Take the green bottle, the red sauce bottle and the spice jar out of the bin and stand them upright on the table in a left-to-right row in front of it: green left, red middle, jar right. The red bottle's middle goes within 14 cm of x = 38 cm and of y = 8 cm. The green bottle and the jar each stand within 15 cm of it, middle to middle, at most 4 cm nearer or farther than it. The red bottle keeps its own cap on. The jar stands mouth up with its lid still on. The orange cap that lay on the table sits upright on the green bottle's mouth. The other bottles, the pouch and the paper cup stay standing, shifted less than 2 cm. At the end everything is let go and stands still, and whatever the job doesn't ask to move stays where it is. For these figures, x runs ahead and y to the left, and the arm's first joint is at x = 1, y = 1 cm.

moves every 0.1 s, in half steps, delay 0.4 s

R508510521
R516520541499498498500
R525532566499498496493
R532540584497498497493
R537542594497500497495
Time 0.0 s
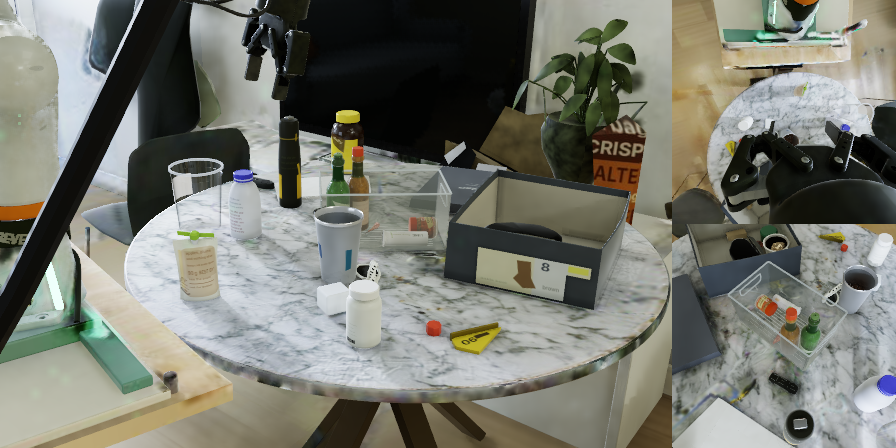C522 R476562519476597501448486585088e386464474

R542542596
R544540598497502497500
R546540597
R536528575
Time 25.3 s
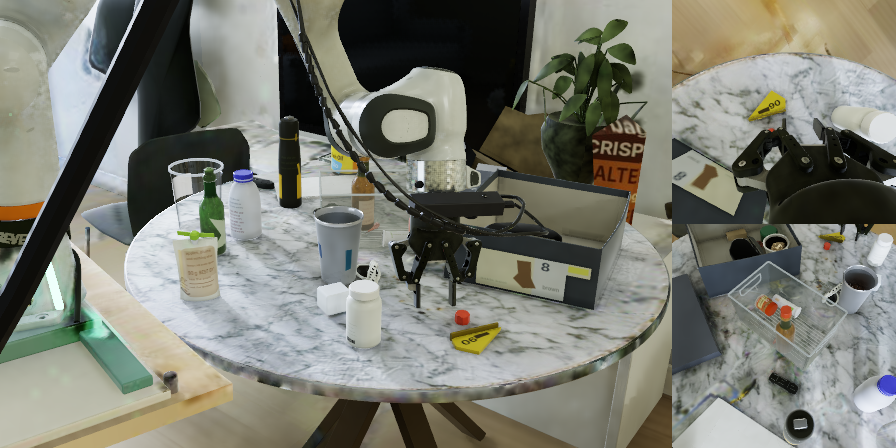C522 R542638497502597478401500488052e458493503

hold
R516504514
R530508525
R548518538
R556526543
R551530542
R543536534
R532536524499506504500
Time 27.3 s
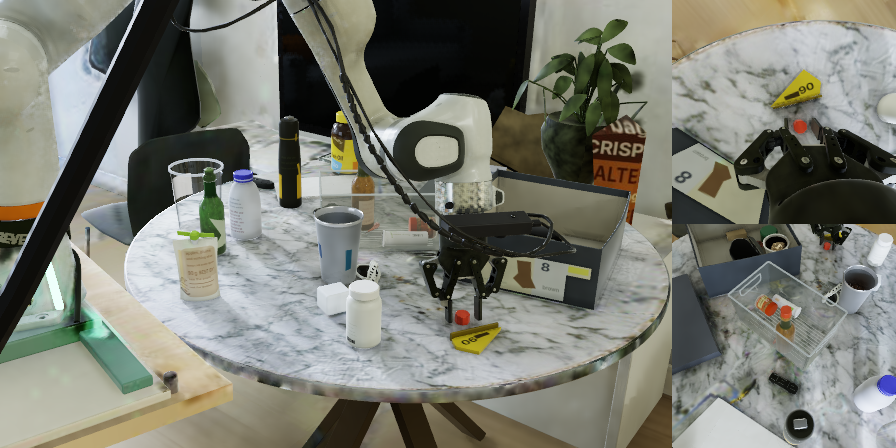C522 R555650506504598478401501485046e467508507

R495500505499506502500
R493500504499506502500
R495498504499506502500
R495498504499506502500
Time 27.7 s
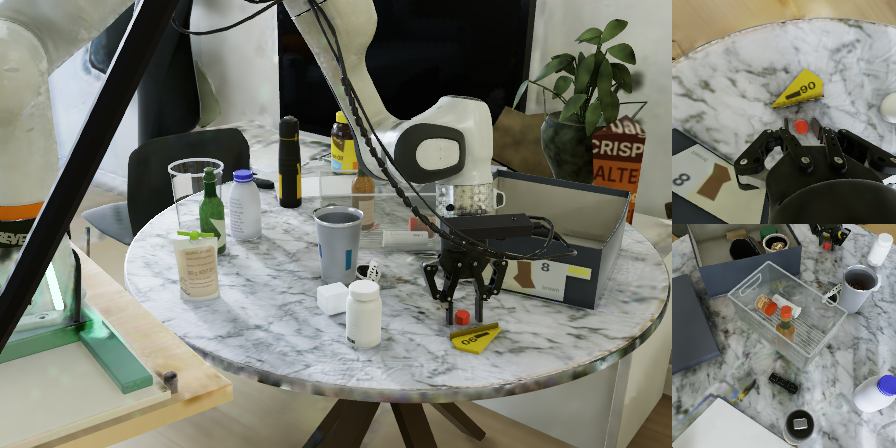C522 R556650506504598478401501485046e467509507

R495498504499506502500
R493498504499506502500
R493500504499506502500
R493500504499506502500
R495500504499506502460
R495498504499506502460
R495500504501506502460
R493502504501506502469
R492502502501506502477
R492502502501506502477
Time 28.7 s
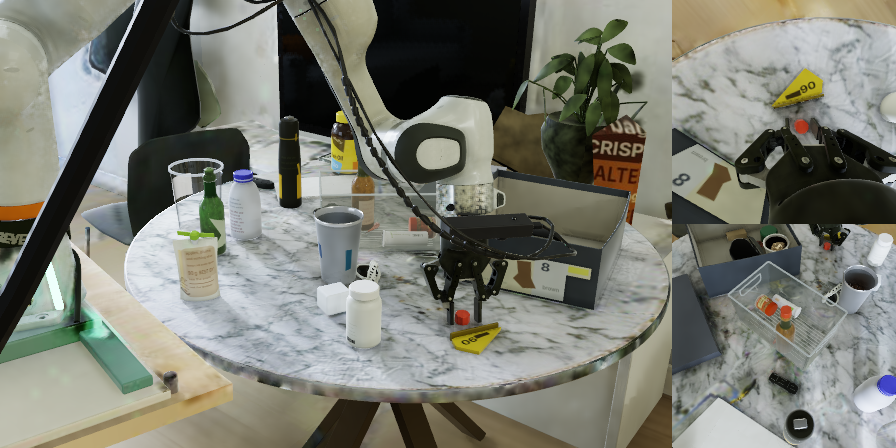C522 R556650507504598478401500485037e467509507

R492502502501506502477
R492502502501506502490
R492502502501506502490
R493502504
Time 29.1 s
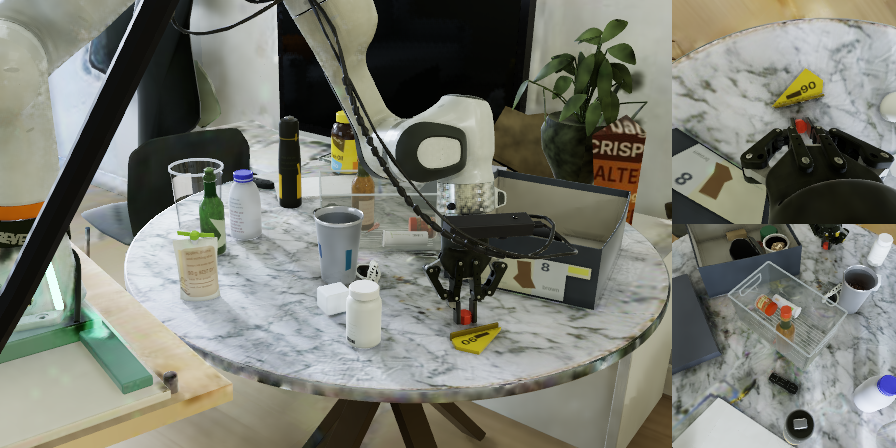C522 R556650507504598478401500486024e467509507

R493502504
R491478505
R491452505
R466422520
R441394535
R407380553
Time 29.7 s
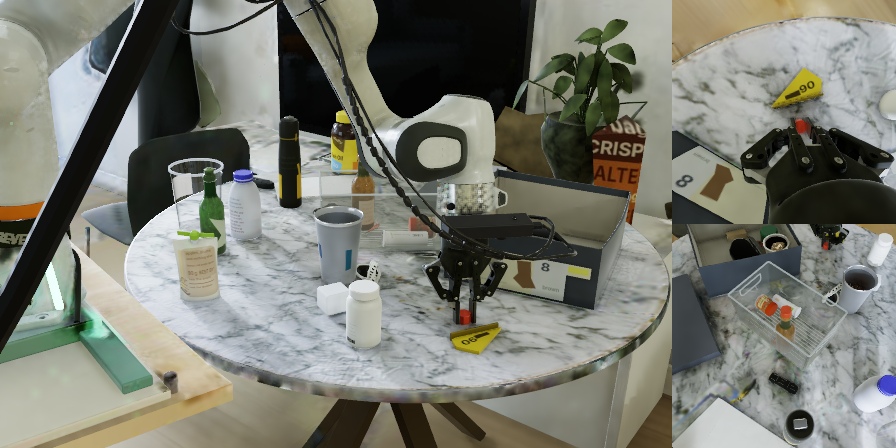C522 R556650507503598479401500488024e467509507

R376378562
R392406543
R386410536
R382412531
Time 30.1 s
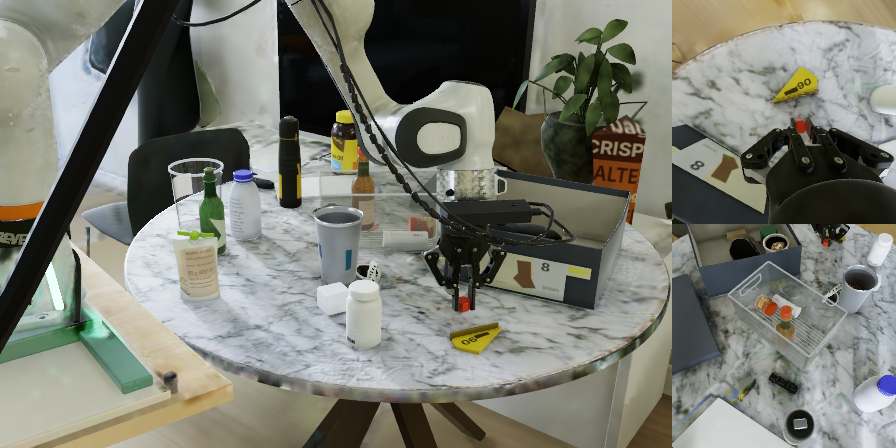C522 R554643510503598479401500488024e464504507

R373404536
R365396544
R373400542
R384410537
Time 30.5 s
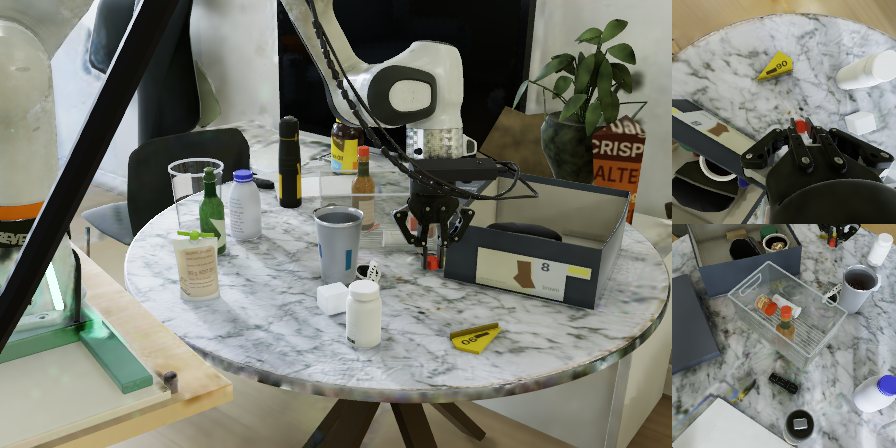C522 R542631520502598480401500489024e454491509

R394420528
R420442512
R422450511
R421454516
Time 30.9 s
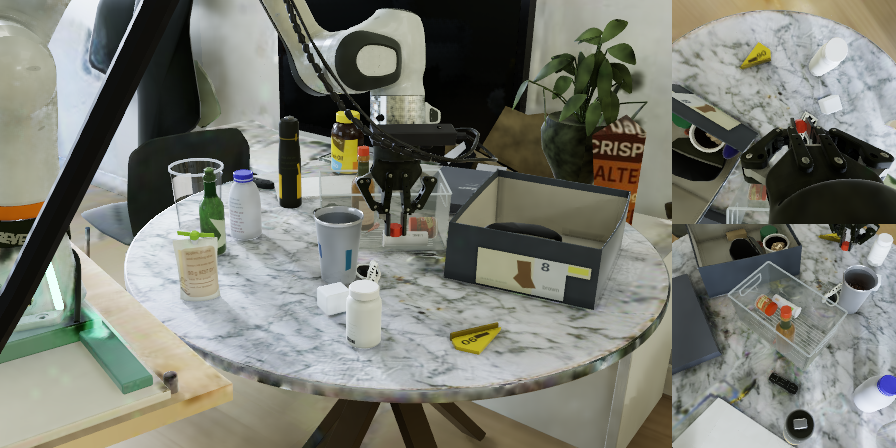C522 R527620530501598480401499489024e442481509

R411452525
R426458519
R422460520497498497490
R421460520496498495490
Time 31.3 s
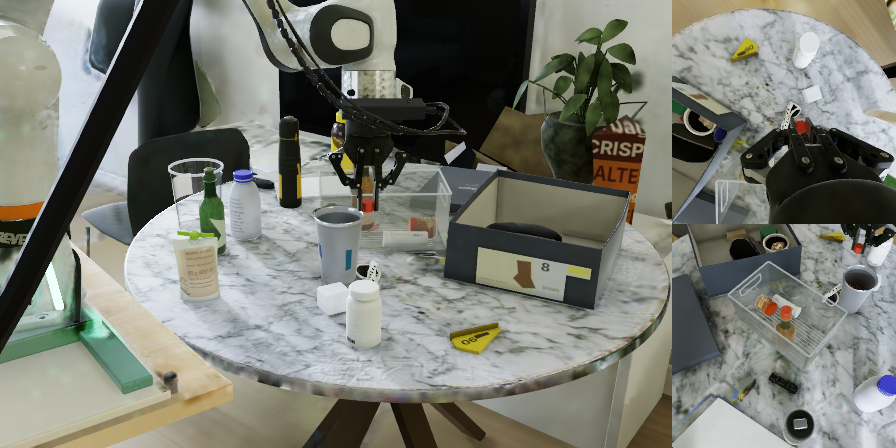C522 R516612535501598480401499489024e433475507

R411462525496498495490
R428466518496498495490
R424470519
R422472520
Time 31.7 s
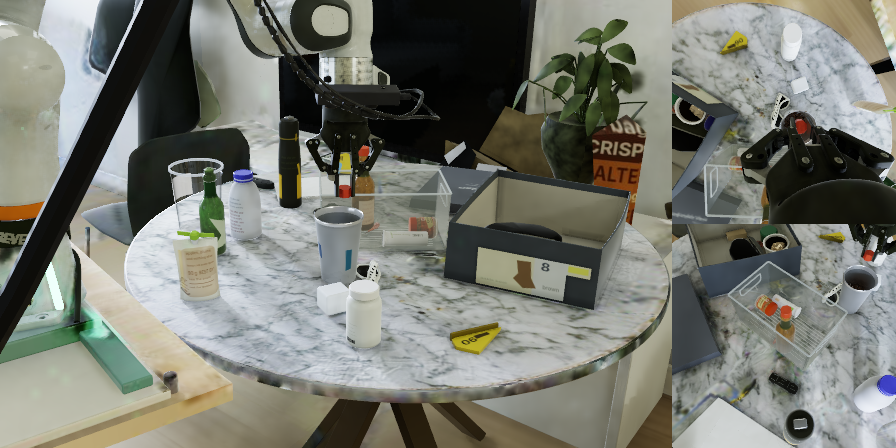C522 R506608541500598480401498489024e427471505

R414474526
R430478518
R426480519
R425482521
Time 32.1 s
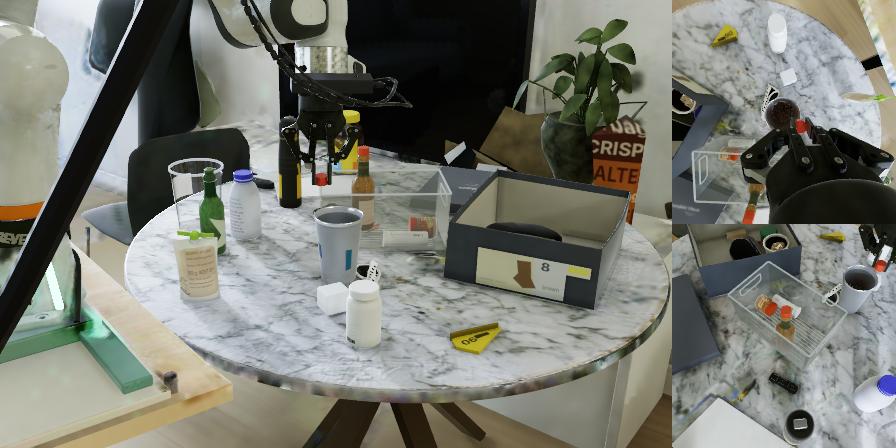C522 R496605547501598480401499489024e422469504

R416484526
R431486519
R427486521
R424488524
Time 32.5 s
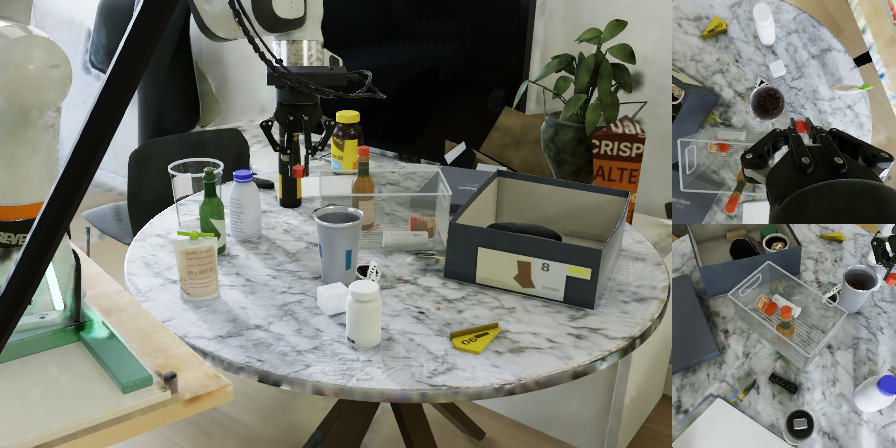C522 R486604554501598479401499489024e417467503

R415488530
R427488522
R425488523
R424488524
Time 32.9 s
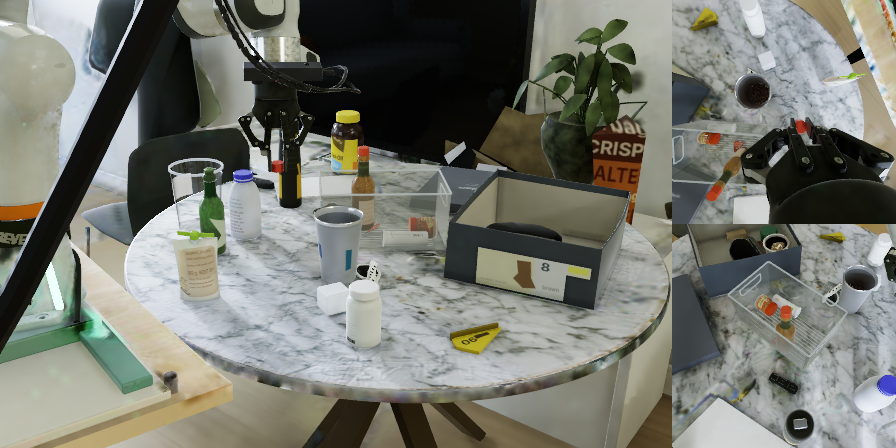C522 R476604559502598478401499488024e414467503

R415488530
R431488519
R431488519
R438488517
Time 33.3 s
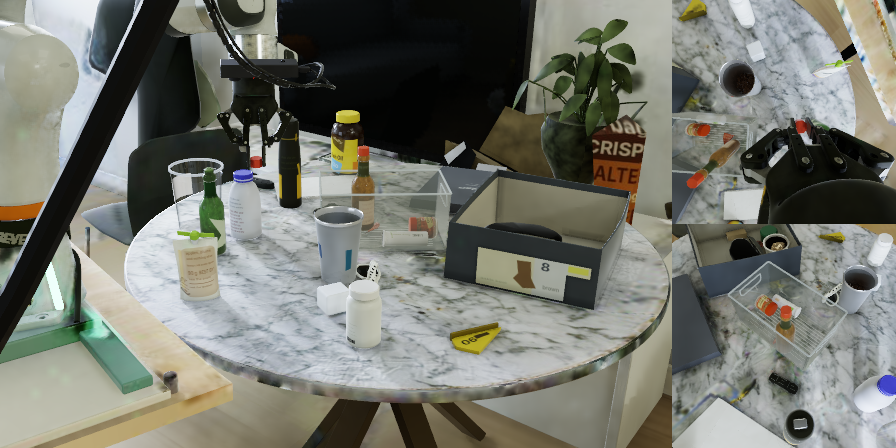C522 R466604566502598478401500488024e412466504

R440490517
R446490513
R453488511
R469488502
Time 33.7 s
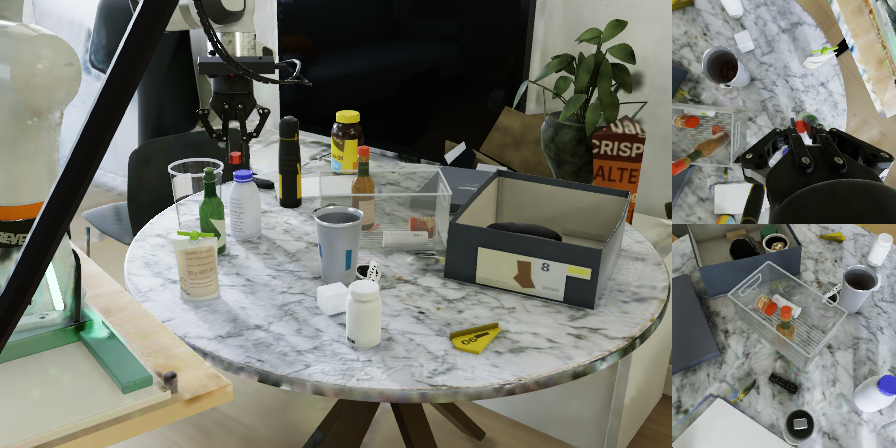C522 R456603572502598478401500488024e410466505

R475488501
R479488500
R477488500
R476488503
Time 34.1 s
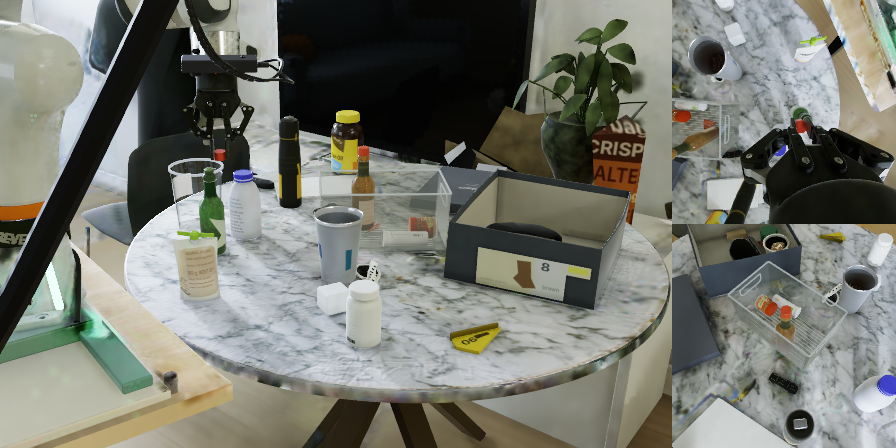C522 R449604576502598478401500488024e408466505

R476488503
R478488502
R482488501
R487488499
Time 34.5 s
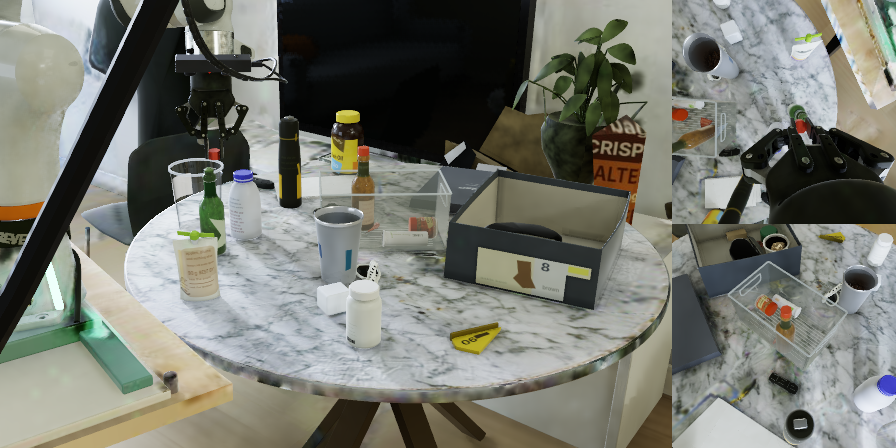C522 R446604577502598478401500488024e408466506

R491488496
R495488495
R495488495
R495488495
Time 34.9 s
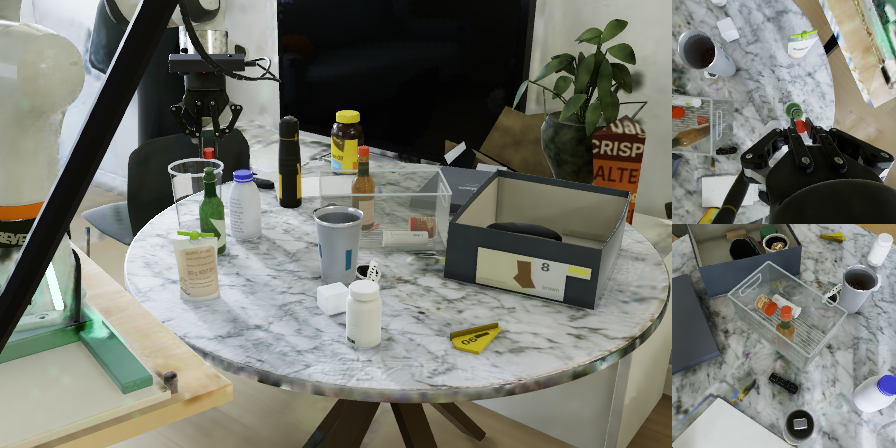C522 R444604578502598478401500488024e407466506

R496488495
R496488495
R499490496
R499494496
R499496496
R498496494
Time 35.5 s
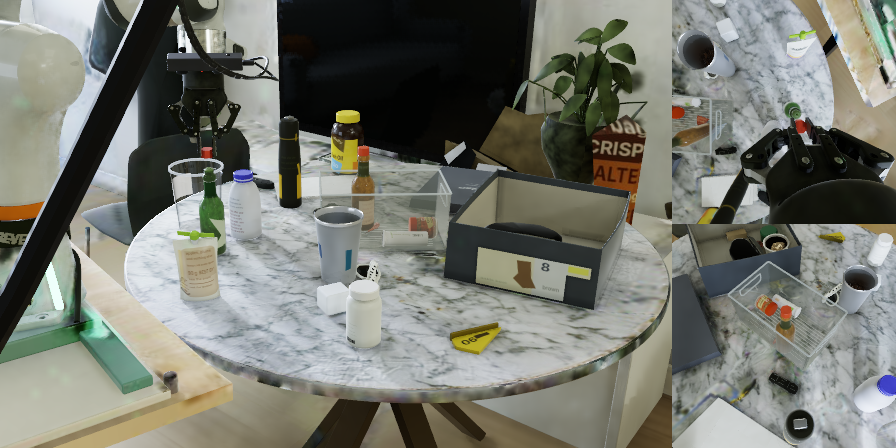C522 R443603578503598478401500488024e407466506

R498496494
R499496496
R501496496
R501496496
R501496496
R501496496
R501496496
R501496496
R499498496
R499500496
R499500496
R501502496
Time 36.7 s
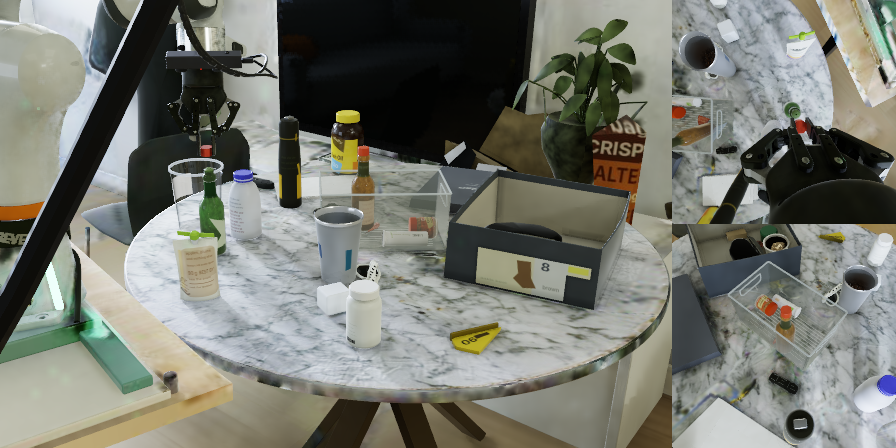C522 R443602578503598478401500488024e406466505

R501502496
R503504489
R503504482
R504506478
R506506476
R507506473
R508506475
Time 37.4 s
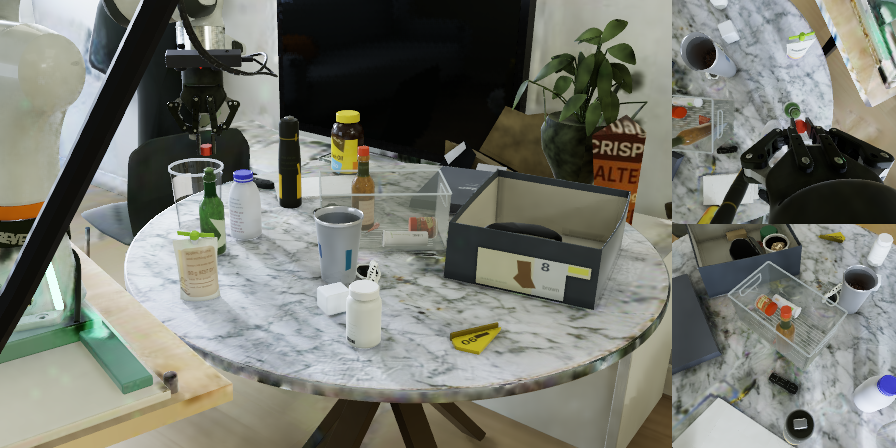C522 R443602578503598478401500488024e406466505

R505506482
R505504488
R504504493
R505504495
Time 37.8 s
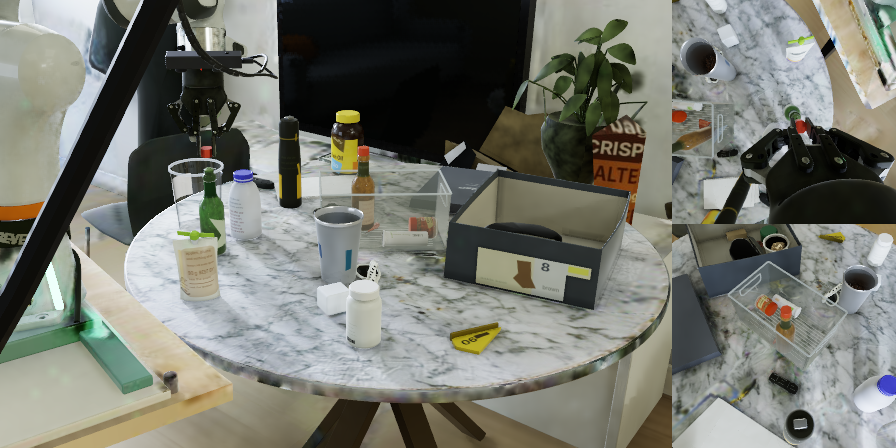C522 R443602576503597477401500490024e406465504

R505506495
R505506495
R505506495
R505504496
